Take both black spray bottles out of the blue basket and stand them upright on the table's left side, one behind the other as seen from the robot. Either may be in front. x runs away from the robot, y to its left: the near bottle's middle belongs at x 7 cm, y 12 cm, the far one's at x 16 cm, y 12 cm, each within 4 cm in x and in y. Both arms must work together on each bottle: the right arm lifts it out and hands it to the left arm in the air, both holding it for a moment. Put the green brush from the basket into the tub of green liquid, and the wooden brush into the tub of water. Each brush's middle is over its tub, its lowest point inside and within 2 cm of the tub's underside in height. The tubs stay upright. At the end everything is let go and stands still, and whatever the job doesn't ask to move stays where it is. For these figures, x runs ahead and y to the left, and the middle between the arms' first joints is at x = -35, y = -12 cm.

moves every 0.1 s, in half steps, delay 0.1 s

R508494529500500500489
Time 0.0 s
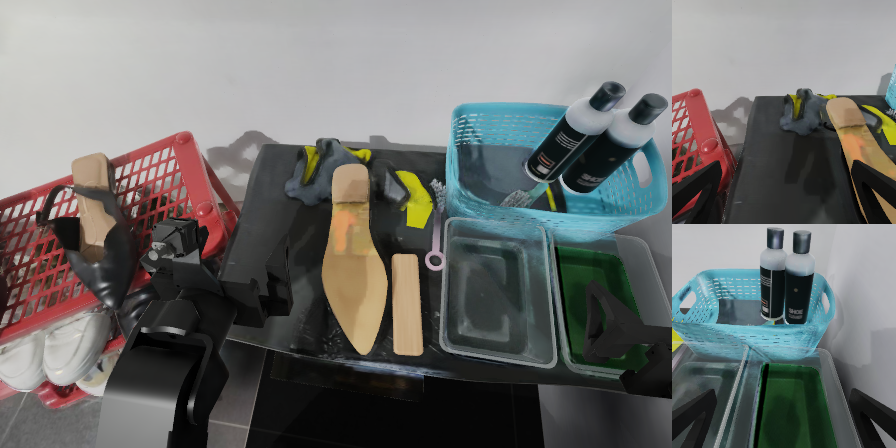C562 R575592275511541591599500488099e572599160 L468587294514537592599499485099e440599180

R515486559502502500489
R518482568504502499494
R518482570504502499490
R520492570500500500489
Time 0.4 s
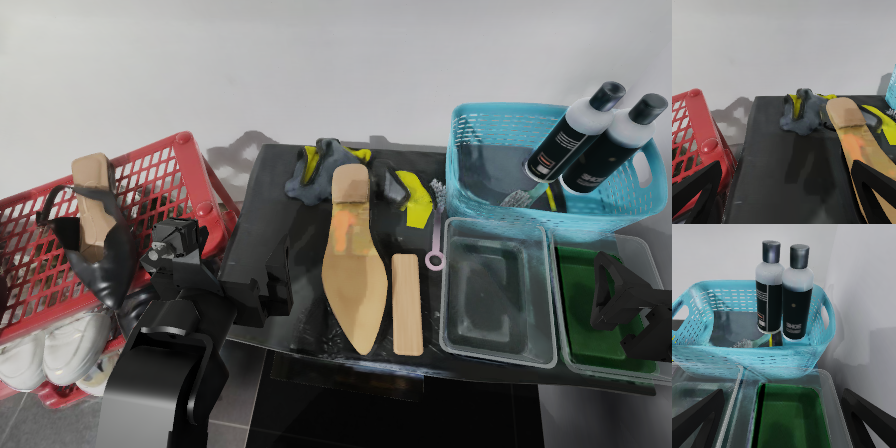C562 R577589285512539591599500487083e573599169 L468587294514537592599499485099e440599180

R520492566500500500494
R522484568502502500489
R519490564502502500489
R519492564502502500494
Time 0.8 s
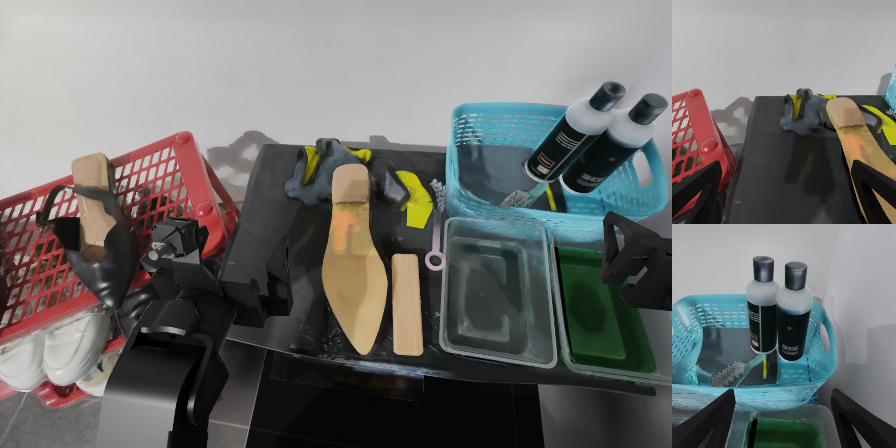C562 R581587297513539591599500486065e575597179 L468587294514537592599499485099e440599180

R512494541
R511496533500500500489
R513496532500500500489
R513490536500500500494
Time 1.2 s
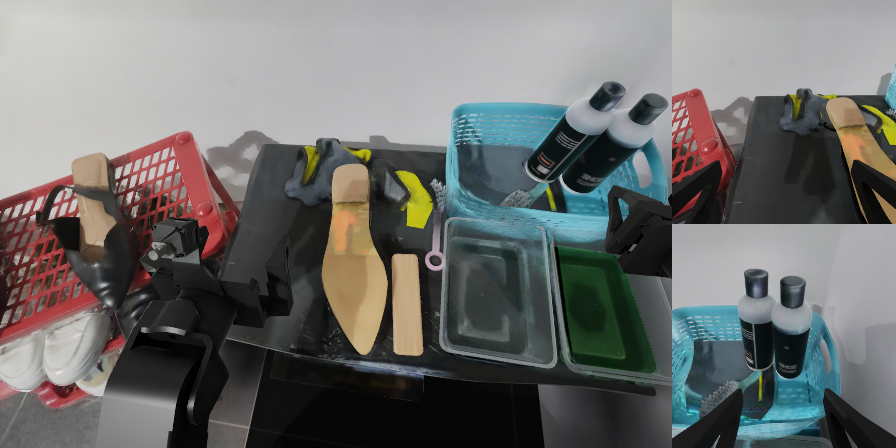C562 R583587304513539591599500486053e576595187 L468587294514537592599499485099e440599180

R511486533
R508492525
R507496521
R507494521
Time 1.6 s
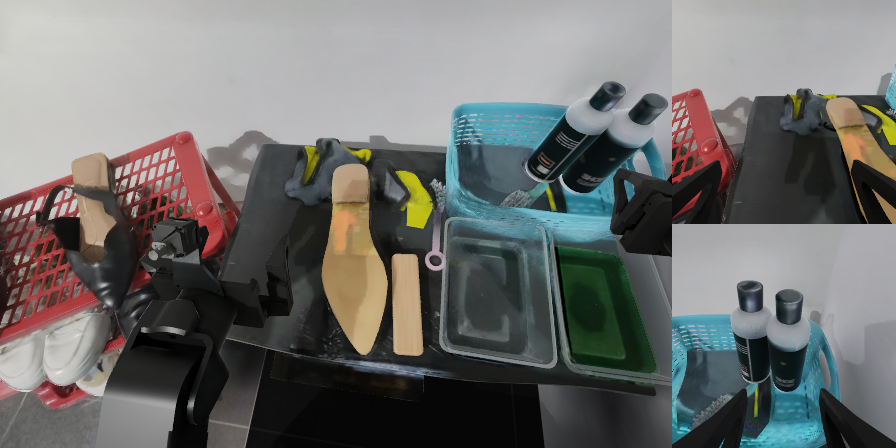C562 R584586307513539591599499486053e577594190 L468587294514537592599499485099e440599180

R507490523
R507490523504500499500
R505492518
R504498512
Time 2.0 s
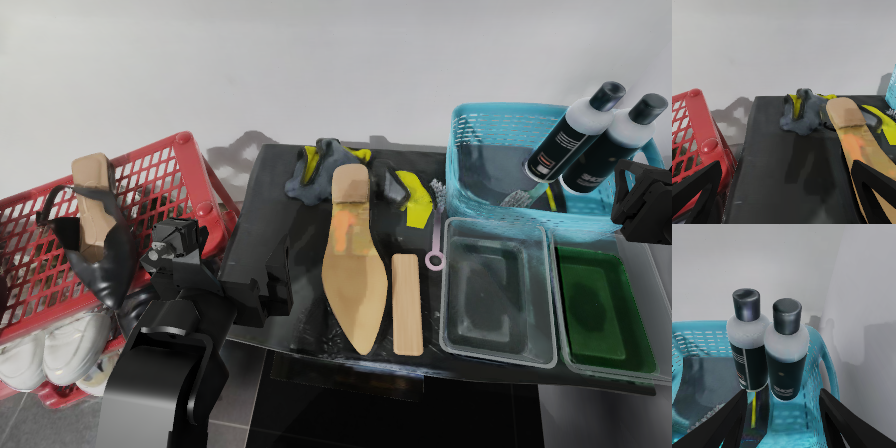C562 R585586310514538591599499486053e578593192 L468587294514537592599499485099e440599180

R501496508
R501492508
R501492508
R501492508
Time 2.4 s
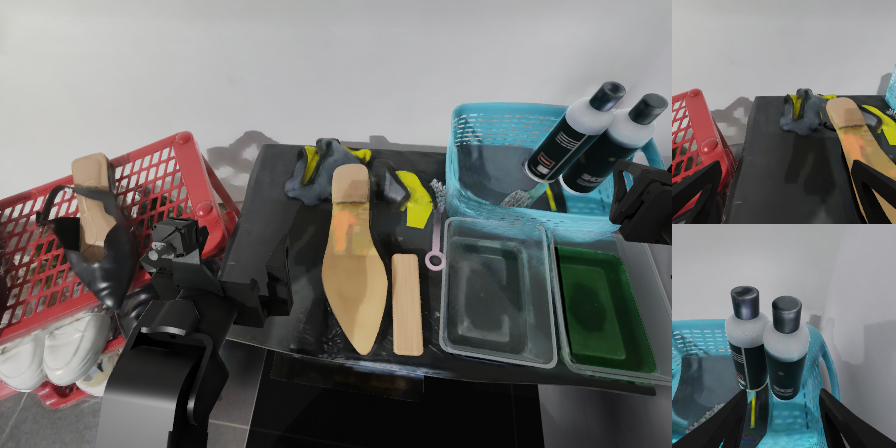C562 R585586310514538591599499485053e578593193 L468587294514537592599499485099e440599180

R501494506
hold
hold
hold
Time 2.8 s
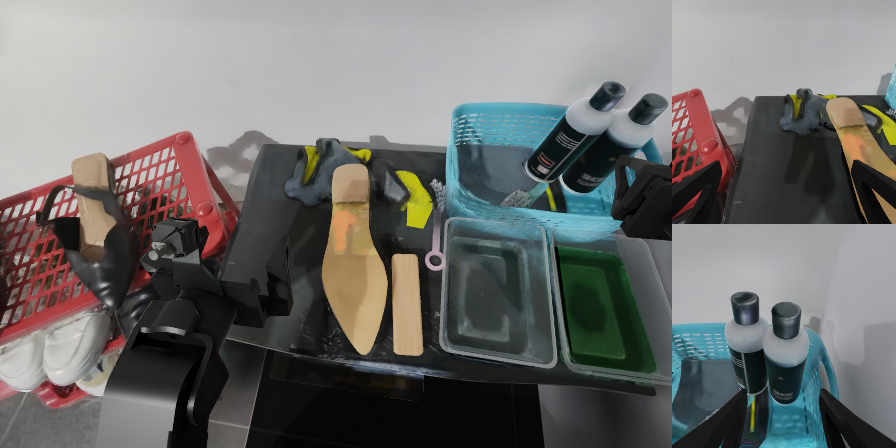C562 R585585311514538592599499486053e578592195 L468587294514537592599499485099e440599180

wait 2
R503508524
R509518547
R510524555
R509528545
R505528534
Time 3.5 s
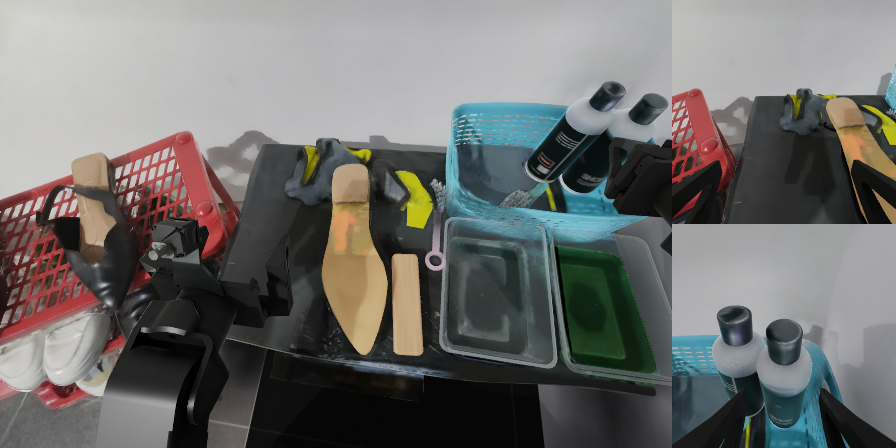C562 R587587320514536592599500486053e579590200 L468587294514537592599499485099e440599180

R503522518
R500514514
R500510516
R501510518
